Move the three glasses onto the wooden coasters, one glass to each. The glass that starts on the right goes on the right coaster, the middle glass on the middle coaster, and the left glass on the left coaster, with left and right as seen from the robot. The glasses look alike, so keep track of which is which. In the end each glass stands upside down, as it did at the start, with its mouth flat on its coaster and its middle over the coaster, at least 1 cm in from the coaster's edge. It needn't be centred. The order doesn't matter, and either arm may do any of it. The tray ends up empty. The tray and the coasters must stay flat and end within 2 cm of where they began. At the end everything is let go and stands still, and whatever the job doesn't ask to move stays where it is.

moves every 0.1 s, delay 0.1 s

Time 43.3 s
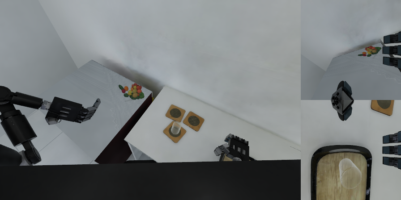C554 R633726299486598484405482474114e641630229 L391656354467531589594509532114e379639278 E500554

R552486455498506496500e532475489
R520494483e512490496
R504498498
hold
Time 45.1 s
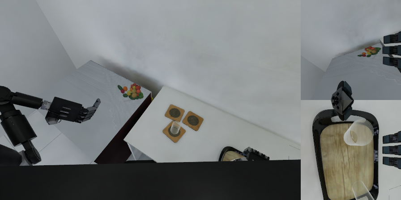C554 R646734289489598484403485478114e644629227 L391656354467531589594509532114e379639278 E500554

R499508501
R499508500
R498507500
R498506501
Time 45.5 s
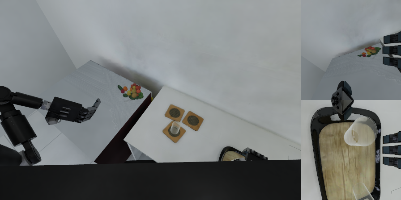C554 R645737289489598484403485478114e641631228 L391656354467531589594509532114e379639278 E500554

R499505501
R500505500
R499505500
R499503500
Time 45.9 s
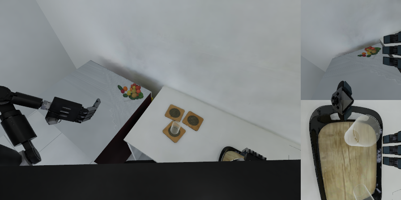C554 R645739289489598484403485478114e639632229 L391656354467531589594509532114e379639278 E500554

R499502500
R500503501
R499503501
R499503500
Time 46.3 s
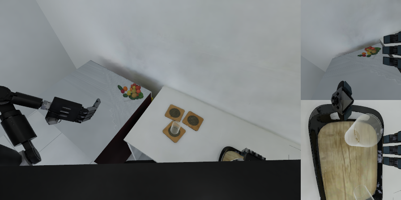C554 R645740289489598484403485478114e638633229 L391656354467531589594509532114e379639278 E500554

R499503500
R500503500
R500503501
R500503501
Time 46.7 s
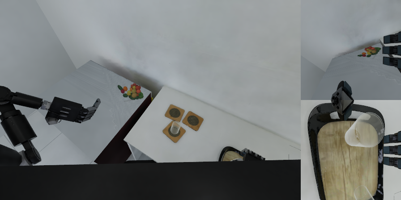C554 R645741289489598484403485478114e637633230 L391656354467531589594509532114e379639278 E500554

R499503500
R499502500
R499502500
R500503500
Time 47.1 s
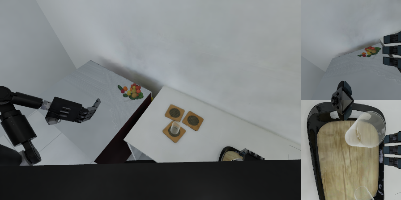C554 R645742289489598484403485478114e636634230 L391656354467531589594509532114e379639278 E500554

R499503500
R499502501
hold
hold
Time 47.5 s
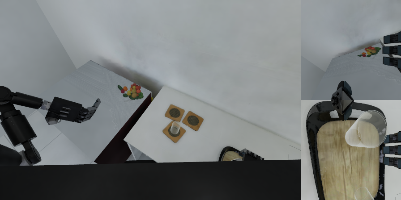C554 R645743289489598484404485478114e635634230 L391656354467531589594509532114e379639278 E500554

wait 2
R503500504500500501471
R506500509500500500471
R505500507500500500460
R502500503500500500460
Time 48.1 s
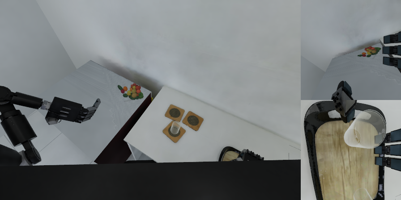C554 R646743292488598484404484478043e636634231 L391656354467531589594509532114e379639278 E500554

R501500500500500500495
R500500500500500500489
hold
hold
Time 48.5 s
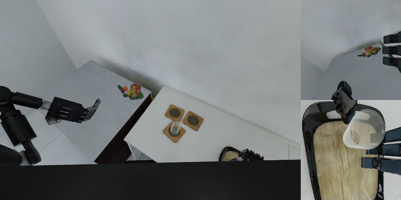C554 R646743292488598483404484478035e636634231 L391656354467531589594509532114e379639278 E500554

hold
hold
R500497500
R501494500
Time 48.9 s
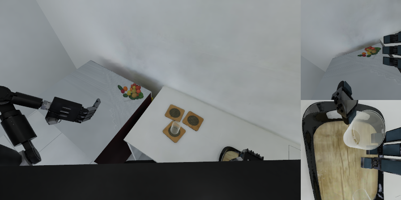C554 R646743292488598483404484478035e637634231 L391656354467531589594509532114e379639278 E500554

R501490500
R500487500
R501486500
R501486500
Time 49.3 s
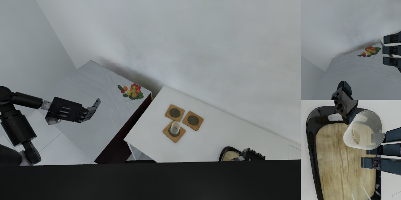C554 R646738292488598483404484478034e641631230 L391656354467531589594509532114e379639278 E500554

R501486500
R501486500
R501486500
R501487500
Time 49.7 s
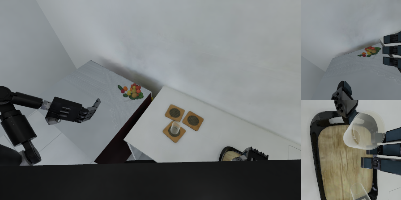C554 R646732291488598483404484478034e646628228 L391656354467531589594509532114e379639278 E500554

R500486500
R500486500
R501486500
R501487500
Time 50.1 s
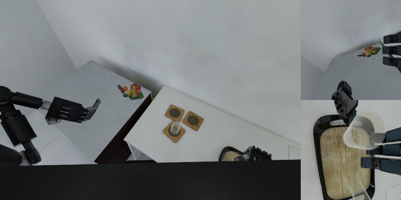C554 R646726291488598483404484478034e650625227 L391656354467531589594509532114e379639278 E500554

R501486500
R500486500
R500486500
R500486501
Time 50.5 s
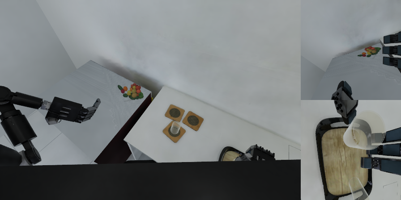C554 R646720291488598483404484478034e654622226 L391656354467531589594509532114e379639278 E500554

R501489501
R501492500
R500496500
hold
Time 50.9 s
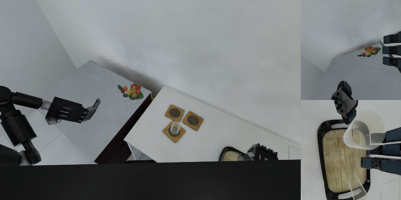C554 R646717291488598483404484478034e656620225 L391656354467531589594509532114e379639278 E500554

hold
hold
R497501505501499500500e498503501
R488504521503497501500e492509506
R476508541504494502500e485518512
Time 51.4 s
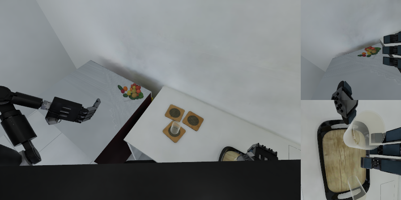C554 R644717295488598484404485476034e653622227 L391656354467531589594509532114e379639278 E500554

R463510561506492502500e477525519
R453510576507490502500e469530527
R445508587507487502500e463532534
R440505595506486501500e459531542
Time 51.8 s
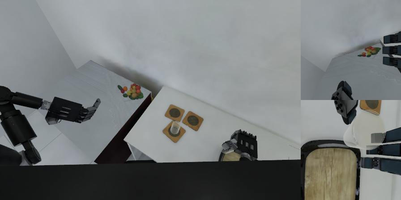C554 R625722324487599491409484460034e642632237 L391656354467531589594509532114e379639278 E500554

R435501598505486500500e454528550
R432497598503485499500e451522555
R431493595501485498500e450515559
R432490589499486498500e451507561
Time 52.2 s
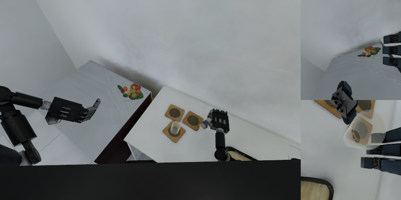C554 R597722364490599492420487441035e623641258 L391656354467531589594509532114e379639278 E500554

R434487580497486497500e453499560
R437484569496486497500e457492556
R441483558495487498500e461487551
R450482547495489498500e466485544
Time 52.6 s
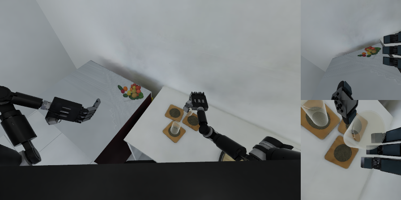C554 R571717393497599485432487428035e605640280 L391656354467531589594509532114e379639278 E500554

R458483535495491498500e473485535
R469487523497493498500e481487526
R481492513498496499500e489492515
R493497505e496497506
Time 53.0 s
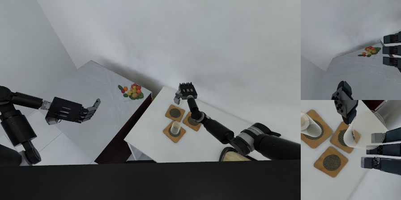C554 R558712403501598479439484422035e596635291 L391656354467531589594509532114e379639278 E500554

R498499501
hold
hold
hold
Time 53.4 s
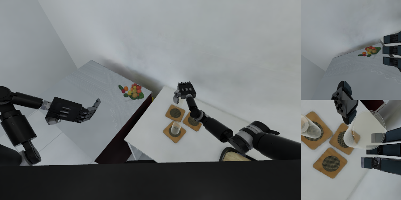C554 R557712403501598479440484422035e594634293 L391656354467531589594509532114e379639278 E500554

R500506500
R500512500
R500513501
R500513501
R500513501
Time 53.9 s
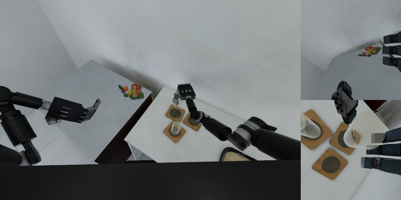C554 R558718403501598478439483422035e591632297 L391656354467531589594509532114e379639278 E500554

R499512501
R499511501
R499512501
R498510502
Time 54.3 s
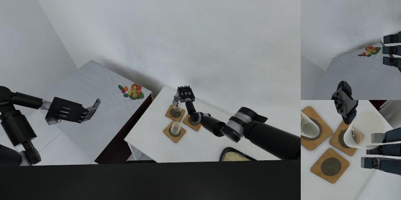C554 R558723402502598478439484422035e585628301 L391656354467532589594509532114e379639279 E500554

R499514500
R499515500
R499515500 L500498500
R500515500 L500497500
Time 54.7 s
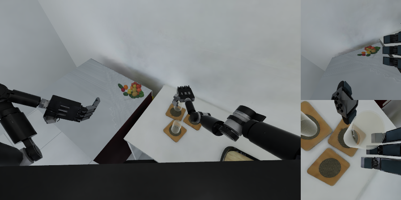C554 R557722402501598478440484422035e584627302 L392652354467532589594509532114e380637281 E500554

R500514500 L500496500
R500513500 L499495500
R500510500 L499495500
R500509500 L500495500
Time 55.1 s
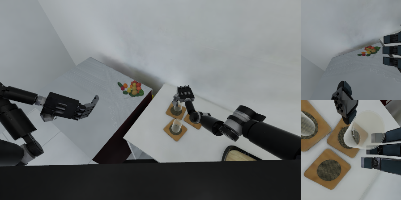C554 R557722403501598479440484422035e583627302 L392647354467532589594509532114e380636285 E500554

R500508500 L500495499
R500509500 L499495500
R500508500 L499496500
R500507500 L500497500
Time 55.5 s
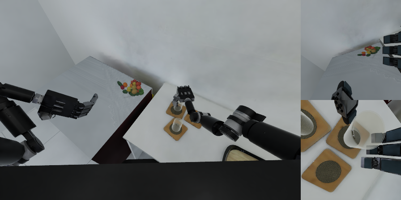C554 R557722403501598479440484422035e583627302 L391643354467532589594509532114e380635288 E500554

R500506500 L500497499
R500506500 L500497500
R500505500 L500497500
R500505500 L500497500
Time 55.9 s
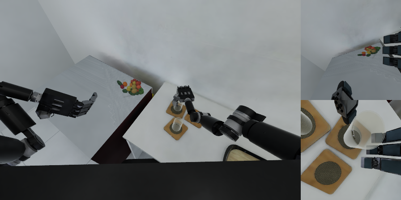C554 R557722403501598479440484422035e583627302 L391641354467532589594509532114e380634290 E500554

R500505500 L500498500
R500504500
R500504499
R500503500
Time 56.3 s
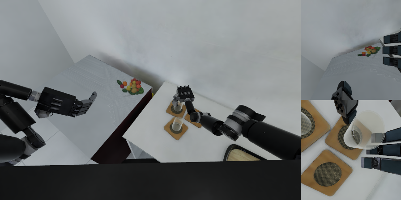C554 R557722402501598479440484422035e583626302 L391639354467532589594509532114e380633291 E500554

R500503500
R500503500
R499503501
R499503500
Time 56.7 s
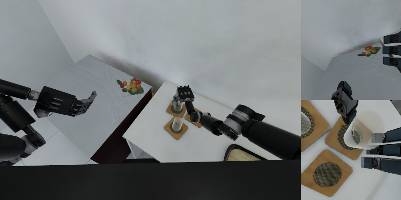C554 R557722403501598479440484422035e582626303 L391638354467532589594509532114e380632293 E500554

R500503500
R501503500
R500502500
R500502500
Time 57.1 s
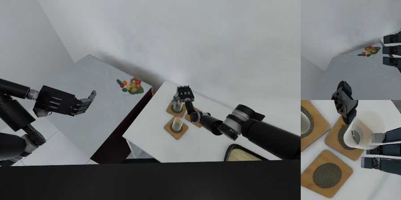C554 R557722402501598478440484422035e582626303 L391637354467532589594509532114e380632293 E500554

R500503500
R500503500
R500502500
hold
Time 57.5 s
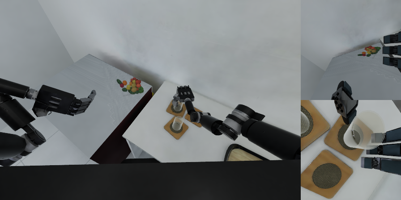C554 R557722403501598479440484422035e582626303 L391636354467532589594509532114e380632294 E500554

hold
hold
hold
R500501500500500500540
R500501500500500500540
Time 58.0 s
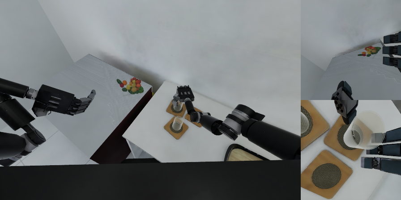C554 R557722403501598479440484422060e582626303 L391636354467532589594509532114e380632294 E500554

R500501500500500500521
R500501500500500500508
hold
hold
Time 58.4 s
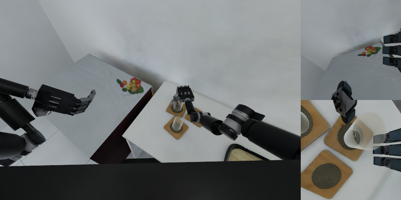C554 R557722403501598479440484422080e582626303 L391636354467532589594509532114e380632294 E500554

hold
hold
hold
R500495498500500500535
R500489496500500500535
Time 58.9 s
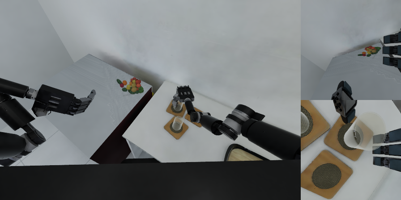C554 R558723401499597477439482423104e580625302 L391636354467532589594509532114e379631293 E500554

R496481500502499498511e521496489 Le498490482
R496485498e541505483 Le497486476
R496488492e544495493 Le500483477
R499488493e558505492 Le501489484
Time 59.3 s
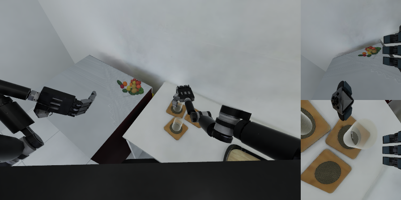C554 R556722401503598480440485421114e579628298 L391640354467531589594509532114e379635290 E500554

R503486498e553509492 L500503499
R507484501500502503500 L500506500
R506485501 L500508500
R503487500e507505486 L500506500
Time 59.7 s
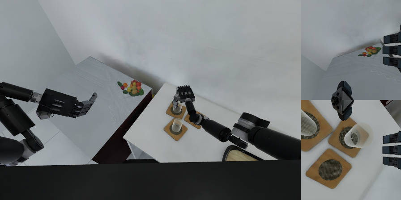C554 R557718401502598480440485422114e593634295 L391642354467531589594509532114e379635288 E500554

R501486500e500504486 L500504500
R503487500 L500502500
R501487499
R500486499
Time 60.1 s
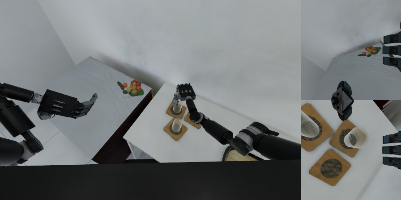C554 R556712400501598479440484422114e595636290 L391643354467531589594509532114e379635287 E500554

R500486499
R500487500
R499487500
R499486500
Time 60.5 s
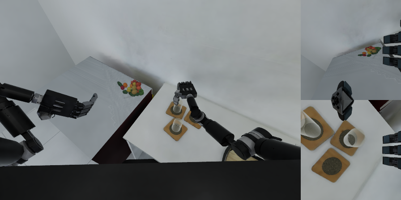C554 R558707401502598479439485422114e596637286 L391643354467531589594509532114e379635287 E500554

R499486499
R500486499
R499491500
R499497500
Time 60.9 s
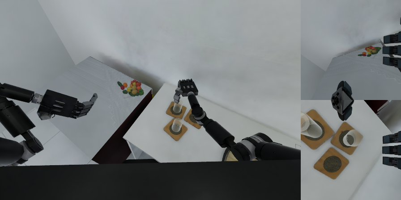C554 R557701401501598479439484422114e595638284 L391643354467531589594509532114e379635287 E500554

hold
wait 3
R504500499500502501500e500500498
R517499497500507503500e502502492
R537500493501515505500e504505484
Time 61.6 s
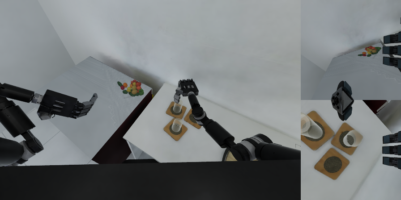C554 R560702400498598479437483425114e595638281 L391643354467531589594509532114e379635287 E500554

R559503487501523507500e506506477
R582508476500529508500e508507470
R604513461499536508500e511507464
R623517442498541507500e513506460
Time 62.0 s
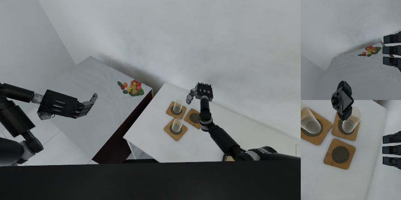C554 R594704391480597485413475457114e598641270 L391643354467531589594509532114e379635287 E500554

R636518420496545505500e515504457
R642516397494547502500e516501456
R581509434496528501500e510500474
R578505424496528500500e510498474
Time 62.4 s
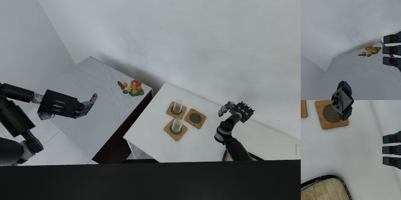C554 R645710359470595493405471513114e604642255 L391643354467531589594509532114e378635287 E500554

R606499384495540499500e515496463
R573498416495527498500e512496475
R559492416496525498500e511495476
R575483383496535497500e515492468
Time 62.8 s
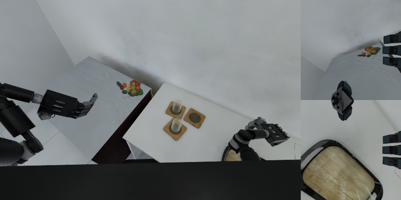C554 R677707323471596503420474553114e610640243 L391643355467531589594509532114e379635287 E500554

R575475365494539496500e518490465
R553471385495532496500e516489470
R537472408497526496500e513490476
R524477434498519497500e510492483
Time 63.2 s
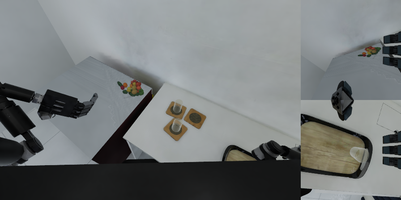C554 R704696274480598509454483587114e615637232 L391643354467531589594509532114e379635287 E500554

R512486462499510498500e505495490
R504495487500503499500e502498496
R501499498
hold
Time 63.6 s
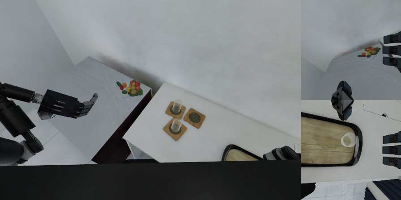C554 R707693264482598509462485591114e617635229 L391643354467531589594509532114e379635287 E500554

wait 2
R499506500
R499512500
R500514500
R500513500
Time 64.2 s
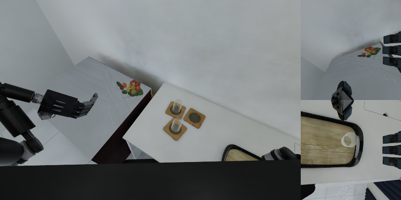C554 R707697264482598509462484591114e617635229 L391643354467531589594509532114e379635287 E500554

R500513500
R499513500
R499513501
R500513501
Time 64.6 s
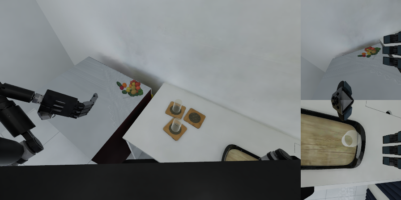C554 R706703263482598509462484591114e617636231 L391643354467531589594509532114e379635287 E500554

R500513501
R499514500
R499514500
R499513500
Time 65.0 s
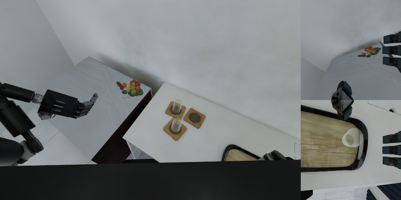C554 R706709263482598509462484591114e617636232 L391643354467531589594509532114e379635287 E500554

R499513500
R499513500
R499514500
R500513501
